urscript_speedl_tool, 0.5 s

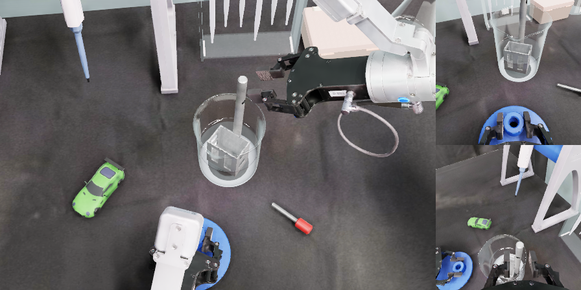R 58 605 386, -84 49 24, 32 8 94, 28. L -32 750 240, 19 52 84, 98 1 -22, 30. Camera 784, 0 89 45, 100 0 0

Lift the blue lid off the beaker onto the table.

speedl(in_tool([0.000, 0.001, 0.053, 0.02, -0.01, 0.00]), a=5) # right
rq_move(172) # right
speedl(in_tool([-0.005, 0.000, 0.002, 0.00, 0.01, 0.01]), a=5) # left
rq_move(195) # left
